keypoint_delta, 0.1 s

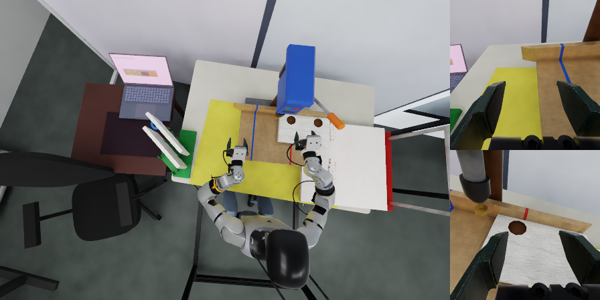R 354 672 165, 6 36 93, 98 -22 2, 59. L 56 693 138, 4 27 96, 99 9 -7, 60. Camera 884, 0 99 13, 100 0 0

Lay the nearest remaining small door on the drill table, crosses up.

R492509509503507500511505496 L476493490474491509483493494
